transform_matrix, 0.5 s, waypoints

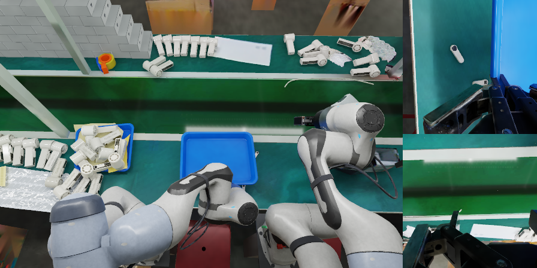R 348 -345 396, 48 1 -88, 0 100 1, 88. L 170 -21 169, 51 19 -84, 85 2 52, 7. Camera -134 43 1208, 46 2 -89, 3 -100 -1
right matrix: -0.878 0.003 0.479 0.348 0.010 1.000 0.011 -0.345 -0.479 0.015 -0.878 0.396; gripper: 0.088
left matrix: -0.112 0.855 0.507 0.170 0.983 0.018 0.185 -0.021 0.149 0.519 -0.842 0.169; gripper: 0.007

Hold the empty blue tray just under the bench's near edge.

left matrix: -0.065 0.848 0.526 0.170 0.993 0.001 0.122 -0.030 0.103 0.530 -0.842 0.178; gripper: 0.000
